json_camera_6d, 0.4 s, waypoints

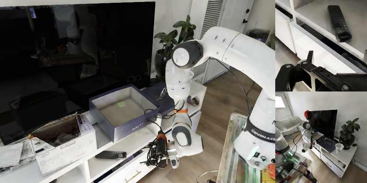R 19 366 1018, -88 31 36, 12 -58 81, 87. Camera 918, 5 -85 -53
{"arm": {"position": [0.019, 0.366, 1.018], "rotation": [-0.462, -0.753, -0.468, 0.124, -0.578, 0.807], "gripper": 0.087}}

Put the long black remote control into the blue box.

{"arm": {"position": [0.000, 0.371, 1.053], "rotation": [-0.442, -0.821, -0.361, 0.258, -0.502, 0.826], "gripper": 0.087}}
